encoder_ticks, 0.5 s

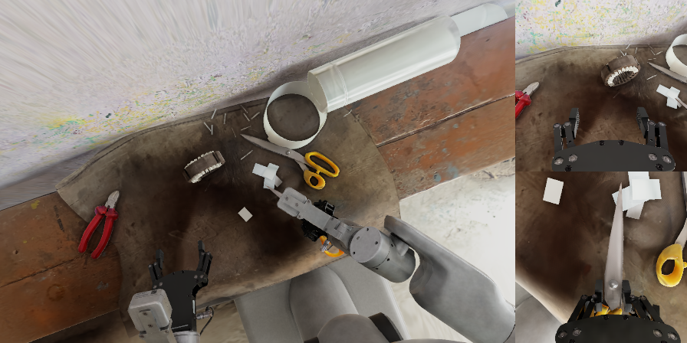R joints -18 11 -36 -102 -7 61 5, 234 -38 54, 28 22 -94, 63 -78 0, 22. L joints 59 12 -2 -128 -8 15 -2, 264 224 205, 82 -12 -57, -13 -99 2, 69. Camera 318 56 767, 7 -3 -100, -34 -94 0
1841,2174,1642,887,1966,2737,2105,22,2715,2190,2028,590,1958,2213,2023,69

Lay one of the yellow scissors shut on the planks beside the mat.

1834,2369,1766,825,2043,2692,2239,0,2715,2190,2028,590,1958,2213,2023,69
